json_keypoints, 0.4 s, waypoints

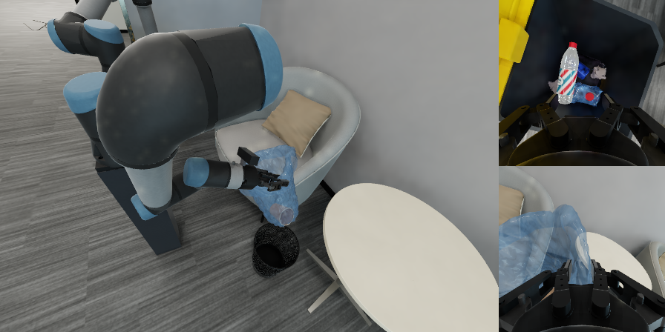R 458 -516 749, 93 -12 -33, 3 -91 42, 34. L 176 819 459, 22 -1 -98, 26 -96 7, 77. Camera 161 -823 1242, 33 59 -74, 92 -38 11
{"right": {"points": [345.5, -500.6, 789.3, 456.8, -491.2, 737.9, 458.4, -539.8, 760.3]}, "left": {"points": [149.5, 820.6, 576.2, 188.3, 772.8, 462.4, 163.6, 866.1, 455.9]}}

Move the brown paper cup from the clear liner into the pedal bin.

{"right": {"points": [329.3, -465.3, 832.3, 442.8, -475.1, 793.5, 442.5, -493.0, 802.3]}, "left": {"points": [150.6, 821.5, 577.3, 188.2, 773.6, 463.2, 163.8, 866.8, 456.9]}}
